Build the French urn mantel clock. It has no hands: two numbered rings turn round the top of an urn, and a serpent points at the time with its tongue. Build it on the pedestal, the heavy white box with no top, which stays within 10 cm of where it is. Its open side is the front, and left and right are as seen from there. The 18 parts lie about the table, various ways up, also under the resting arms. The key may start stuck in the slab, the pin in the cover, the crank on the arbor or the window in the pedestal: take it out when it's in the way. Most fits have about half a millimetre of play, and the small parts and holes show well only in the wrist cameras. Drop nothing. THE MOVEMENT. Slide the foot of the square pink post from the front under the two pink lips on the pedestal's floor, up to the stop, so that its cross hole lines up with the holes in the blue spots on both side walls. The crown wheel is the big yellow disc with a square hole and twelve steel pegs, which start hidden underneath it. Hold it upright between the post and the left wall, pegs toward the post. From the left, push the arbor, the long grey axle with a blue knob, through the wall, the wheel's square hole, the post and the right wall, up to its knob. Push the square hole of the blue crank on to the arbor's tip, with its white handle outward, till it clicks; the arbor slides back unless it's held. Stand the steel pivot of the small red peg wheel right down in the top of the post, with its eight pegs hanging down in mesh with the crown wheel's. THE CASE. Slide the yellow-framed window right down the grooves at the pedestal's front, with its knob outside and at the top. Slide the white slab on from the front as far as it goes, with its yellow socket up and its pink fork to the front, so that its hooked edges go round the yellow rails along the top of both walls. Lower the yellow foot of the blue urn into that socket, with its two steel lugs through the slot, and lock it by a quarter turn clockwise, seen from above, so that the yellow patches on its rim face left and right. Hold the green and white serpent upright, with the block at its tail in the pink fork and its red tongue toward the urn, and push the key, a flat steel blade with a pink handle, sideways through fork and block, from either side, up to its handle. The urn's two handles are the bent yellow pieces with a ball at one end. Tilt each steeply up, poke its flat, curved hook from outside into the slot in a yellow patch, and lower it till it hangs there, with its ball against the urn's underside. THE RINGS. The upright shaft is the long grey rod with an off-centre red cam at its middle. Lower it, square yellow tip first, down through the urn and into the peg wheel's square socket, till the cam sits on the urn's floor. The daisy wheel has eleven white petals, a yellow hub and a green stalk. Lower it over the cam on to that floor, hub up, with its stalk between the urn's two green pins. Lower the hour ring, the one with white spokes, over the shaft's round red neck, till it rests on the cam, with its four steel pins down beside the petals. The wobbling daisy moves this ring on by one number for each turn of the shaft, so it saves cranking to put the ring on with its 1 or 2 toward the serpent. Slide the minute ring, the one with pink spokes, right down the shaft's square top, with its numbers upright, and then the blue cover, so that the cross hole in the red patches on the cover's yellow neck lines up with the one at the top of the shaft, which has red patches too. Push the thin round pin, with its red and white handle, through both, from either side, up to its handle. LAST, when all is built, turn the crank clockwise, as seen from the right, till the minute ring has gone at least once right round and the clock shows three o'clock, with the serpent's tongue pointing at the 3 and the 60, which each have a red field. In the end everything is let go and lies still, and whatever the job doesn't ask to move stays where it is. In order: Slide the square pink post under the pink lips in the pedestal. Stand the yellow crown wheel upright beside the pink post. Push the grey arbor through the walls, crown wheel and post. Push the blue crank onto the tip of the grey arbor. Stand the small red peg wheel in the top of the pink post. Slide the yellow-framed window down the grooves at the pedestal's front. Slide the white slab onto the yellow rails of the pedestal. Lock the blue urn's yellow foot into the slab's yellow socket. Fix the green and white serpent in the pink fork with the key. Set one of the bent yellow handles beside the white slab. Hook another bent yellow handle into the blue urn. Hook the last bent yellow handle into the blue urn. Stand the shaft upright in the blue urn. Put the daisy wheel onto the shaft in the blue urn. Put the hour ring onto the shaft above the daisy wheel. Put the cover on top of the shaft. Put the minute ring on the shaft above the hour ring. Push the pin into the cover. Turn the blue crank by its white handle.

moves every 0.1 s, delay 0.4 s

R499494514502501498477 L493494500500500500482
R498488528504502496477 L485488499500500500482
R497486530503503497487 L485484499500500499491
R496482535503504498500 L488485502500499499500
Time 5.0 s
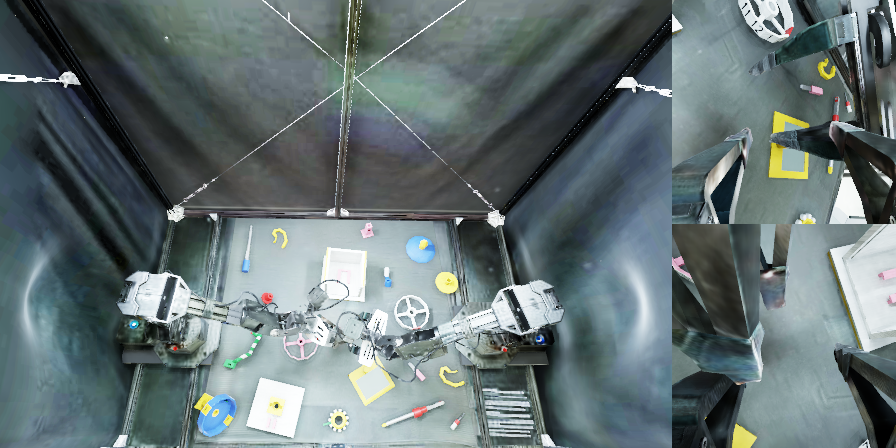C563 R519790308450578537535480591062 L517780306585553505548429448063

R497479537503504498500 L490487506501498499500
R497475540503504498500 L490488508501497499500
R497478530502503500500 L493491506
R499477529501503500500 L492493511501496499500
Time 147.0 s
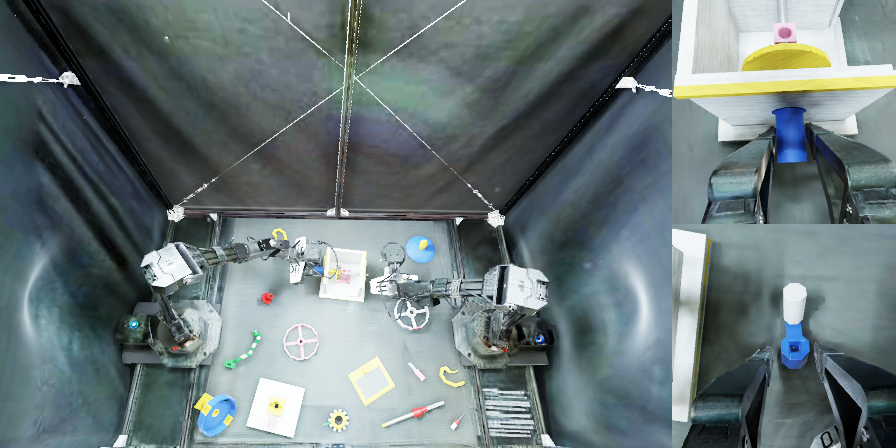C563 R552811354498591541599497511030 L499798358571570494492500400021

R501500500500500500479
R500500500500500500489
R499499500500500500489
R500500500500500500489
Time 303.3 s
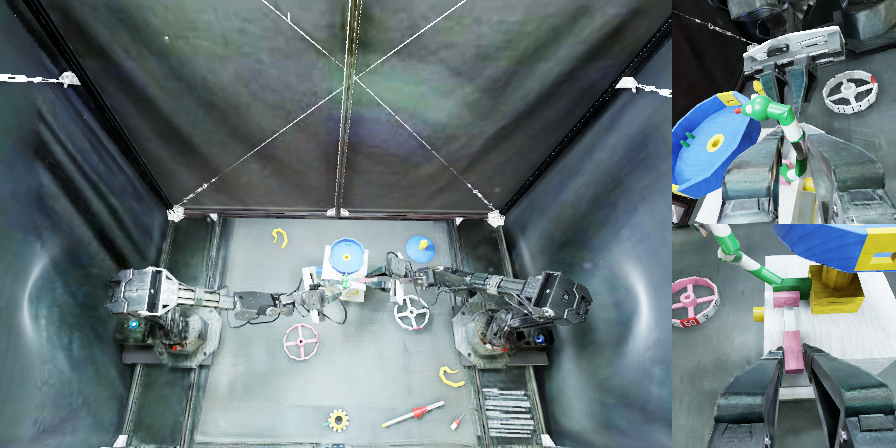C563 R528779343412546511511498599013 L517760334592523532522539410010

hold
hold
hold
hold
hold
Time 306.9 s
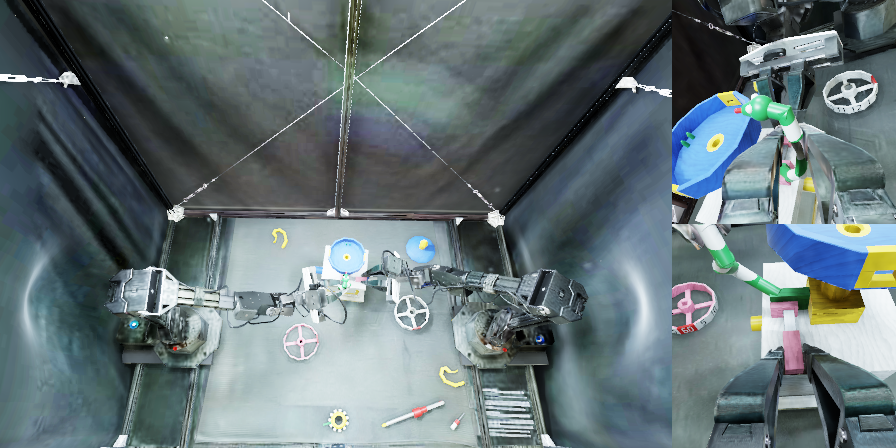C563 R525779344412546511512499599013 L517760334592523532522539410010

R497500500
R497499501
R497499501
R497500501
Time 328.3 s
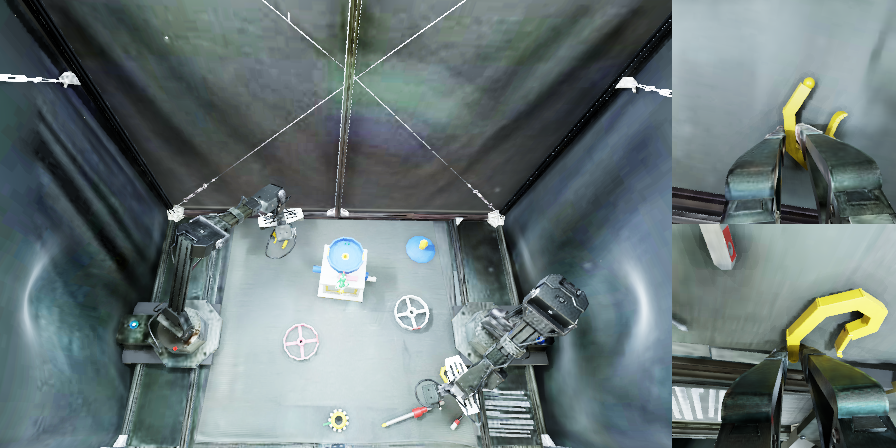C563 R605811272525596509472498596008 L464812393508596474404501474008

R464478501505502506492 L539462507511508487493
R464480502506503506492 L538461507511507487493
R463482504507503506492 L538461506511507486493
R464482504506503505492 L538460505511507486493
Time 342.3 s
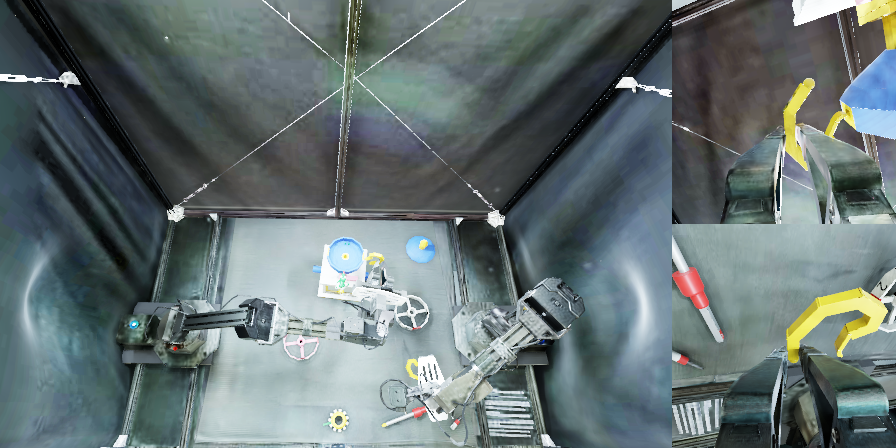C563 R571786274508596528481474595008 L539763354506526596404475513008

L497501501
L498501501
hold
hold
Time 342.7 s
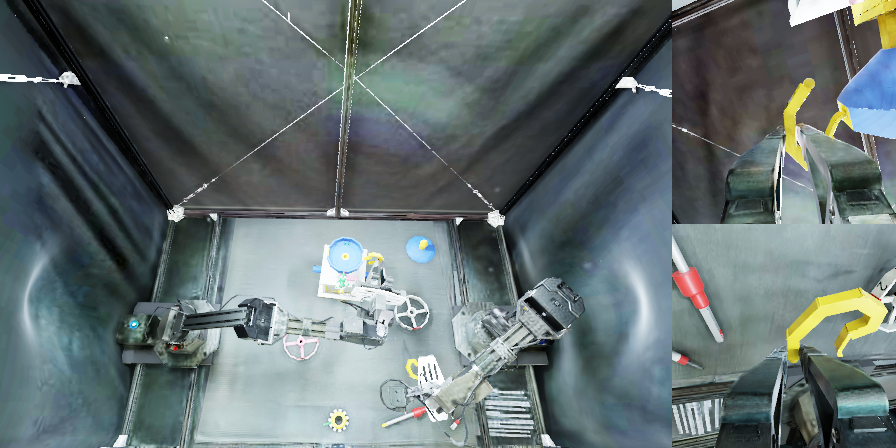C563 R571786274508596528481474595008 L539762354505526597404474512008

hold
hold
hold
hold
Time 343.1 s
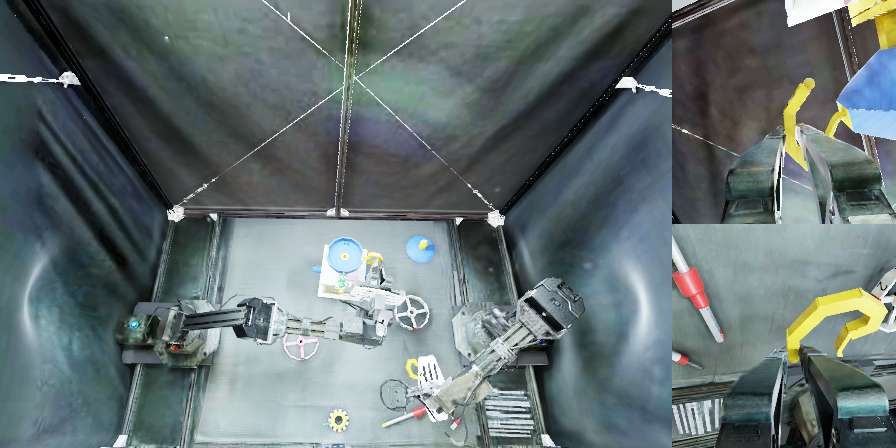C563 R571786274508596528481474595008 L538762354505526597405473513008

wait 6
L499502500502500505493
L499503500503500510493
L499506500503500513493
L500509500503500514493
L500509500503500514493
L500509500503500514493
L499508500504500514493
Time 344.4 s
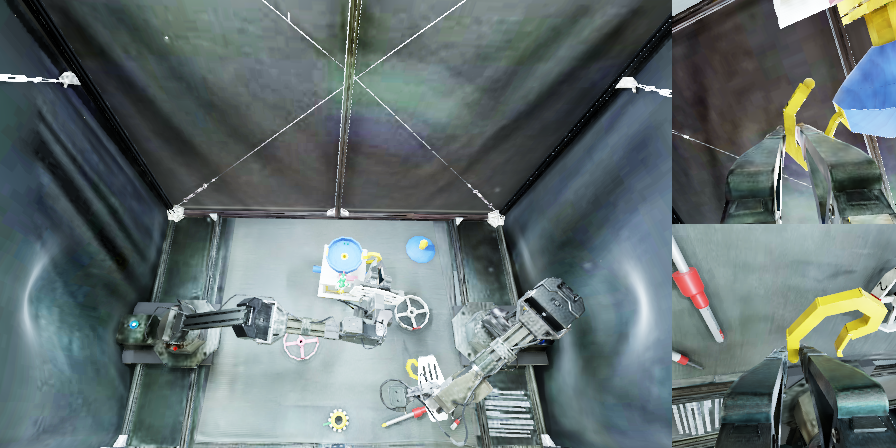C563 R571786274508596528481474595008 L537763354503525597407466512008

L499508500504500514493
L498509500504500515493
L498508500503499514493
L498507500503499514493
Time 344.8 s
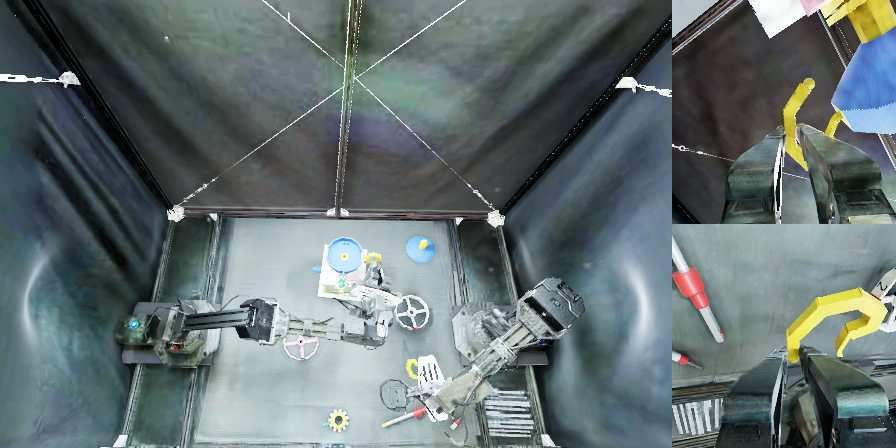C563 R571786274508596528481474595008 L536764354500524597414451512008

L497507500504500514493
L497507500504500514493
L497507500504500515493
L497507500504500516493
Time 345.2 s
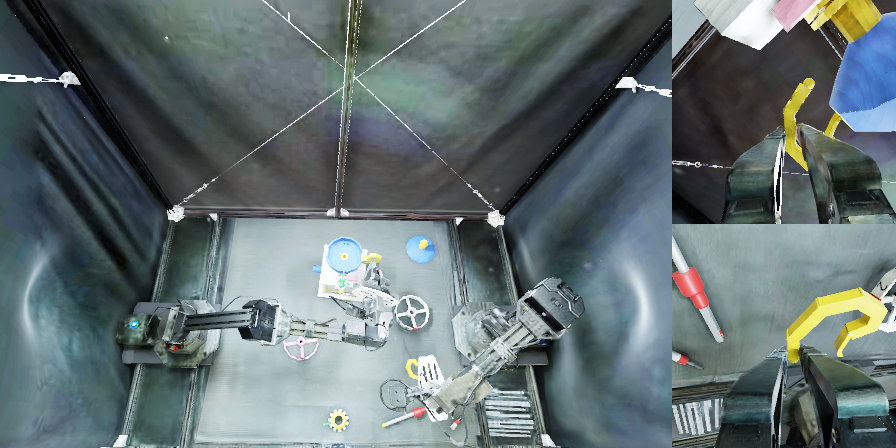C563 R571786274508596528481474595008 L535766354497522598422439511008

L497506500504500516493
L497506500505500516493
L496506500505500516493
L495507500505500516493
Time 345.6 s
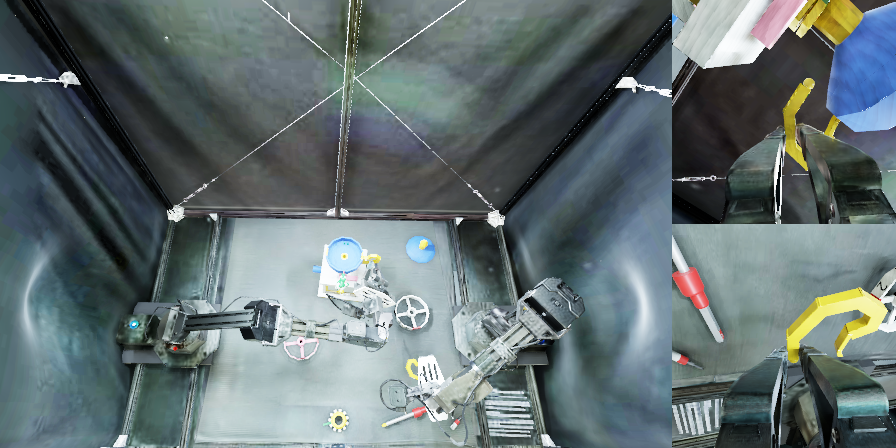C563 R571786274508596528481474595008 L534767355493519598432427510008

L494506501505500517493
L494507501504499515493
L493506501502498512493
L492506502502498509493
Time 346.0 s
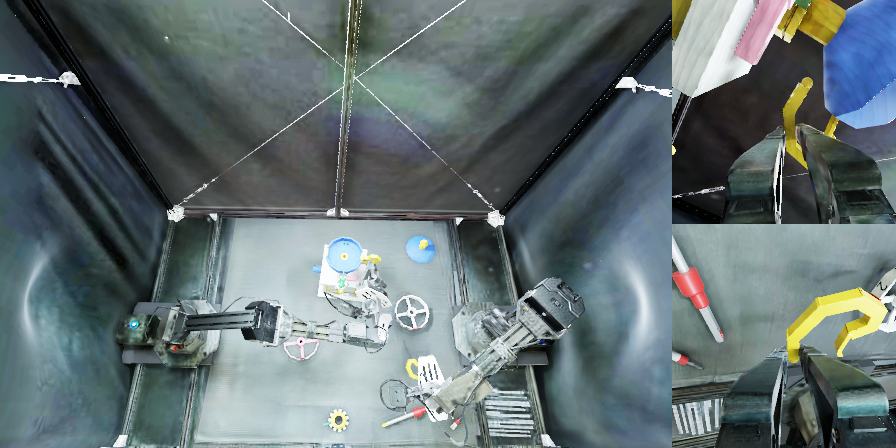C563 R571786274508596528481474595008 L533768355491516598446417508008

L491505502501498507493
L492506502500497505493
L493504504500497503493
L493504504500497504493
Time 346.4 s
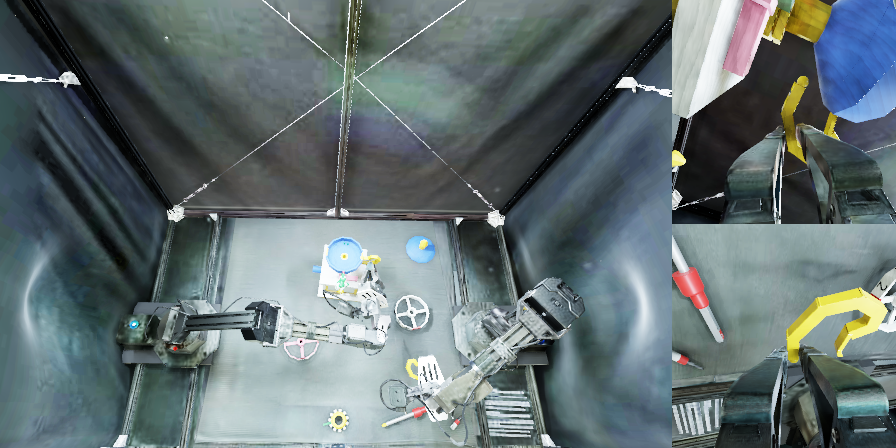C563 R571786274508596528481474595008 L532768354492511599456411506008

L493504503500497504493
L493504503499497503493
L494504503499497503493
L494504503499497503493
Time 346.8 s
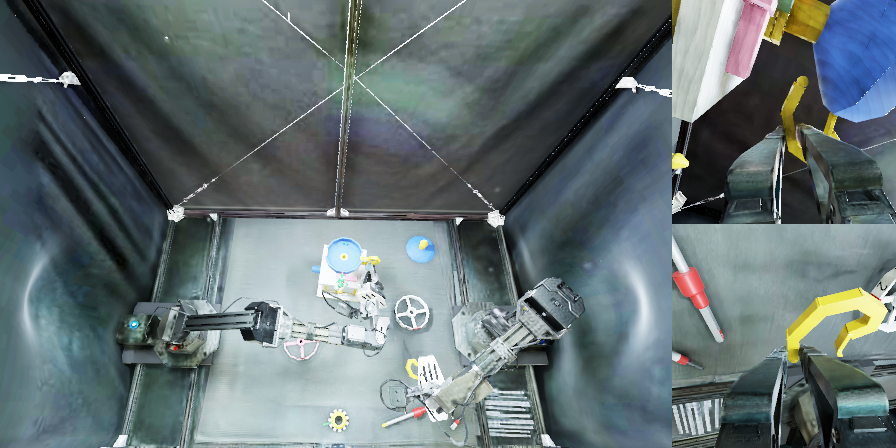C563 R571786274508596528481474595008 L532768354492510599458410505008

L494504503500497503493
L494504503499497503493
L494504503499497503493
L494504503499497503493
L493503503500497503493
L494504503499497503493
L494504503499497503493
L496503503499498500493
L497500503499498497493
L499500501499499495493
L501498500499499494493
L502497501498499492493
L503497499498500491493
L503497500499500491493
L502496500499500491493
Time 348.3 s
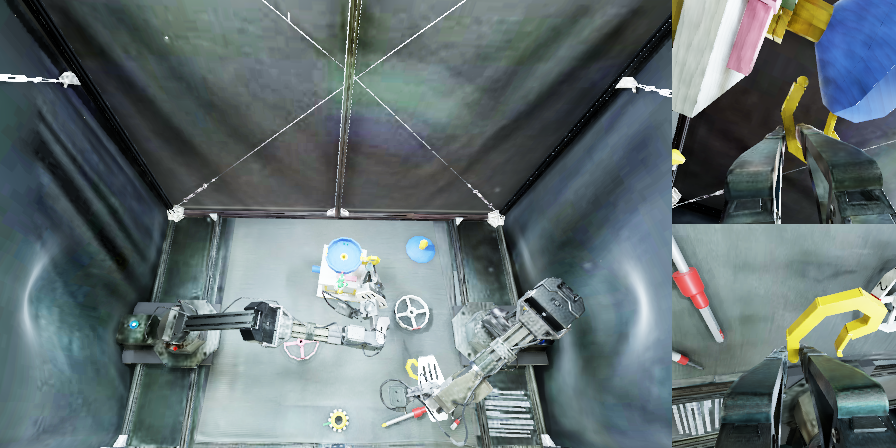C563 R571786274508596528481474595008 L532768354492510599454412506008

L503494499498500490493
L503495499498500490493
L503493500498500489493
L504493500499501489493
